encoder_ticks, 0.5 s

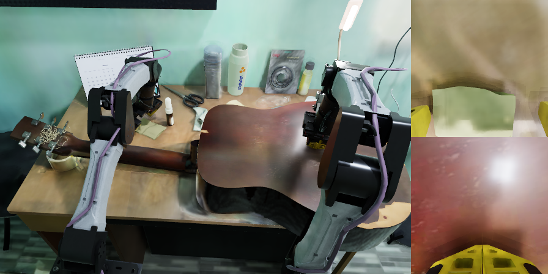R joints -10 101 89 -69 0 0, 352 -292 151, 14 -2 -99, -17 -98 0, 0. L joints -2 154 143 -75 -14 -68, 526 255 20, 8 25 -97, 92 -39 -3, 87. Camera -212 -49 726, 69 7 -72, 11 -99 1
1937,3197,3059,1258,2048,2049,0,2029,3796,3674,1193,1886,1274,87

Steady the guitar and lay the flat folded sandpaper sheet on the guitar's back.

1934,3195,3049,1277,2042,2047,0,2045,3785,3649,1188,1968,1293,86
